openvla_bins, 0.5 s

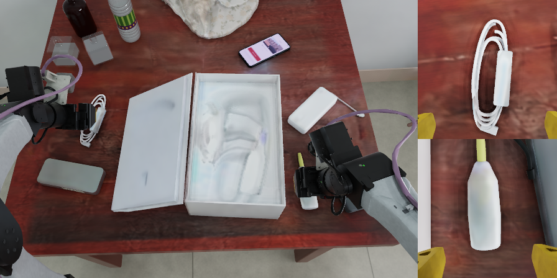R 249 101 764, 4 17 98, 100 -6 -3, 63. L -348 -66 862, 8 -11 99, 100 5 -8, 79. Camera 846, -4 -45 -89

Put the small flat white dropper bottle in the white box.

130 150 183 127 127 127 168 128 128 128 128 128 128 211
